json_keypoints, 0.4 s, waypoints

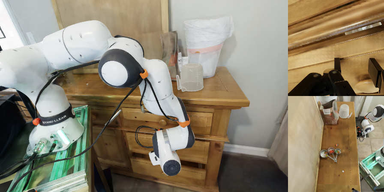R 468 14 -332, 26 82 -51, 75 -50 -43, 41. Camera 218 -586 349, 24 86 -46, 94 -32 -11
{"arm": {"points": [436.5, -84.7, -271.2, 444.6, 29.2, -319.2, 490.4, -1.5, -345.3]}}

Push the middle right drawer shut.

{"arm": {"points": [452.9, -63.2, -276.0, 463.1, 50.1, -324.5, 507.5, 19.1, -350.5]}}
